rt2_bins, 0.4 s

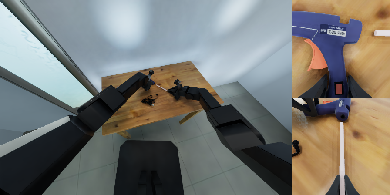R 614 -147 19, 46 72 -52, 84 -54 -1, 6. L 649 23 20, 30 -21 -93, -57 -82 0, 27. Base. Camera 218 25 585, 51 1 -86, 1 -100 0

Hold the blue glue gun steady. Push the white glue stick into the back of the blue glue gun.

0 135 137 132 129 126 129 255 128 128 128 128 128 128 255 128 128 128
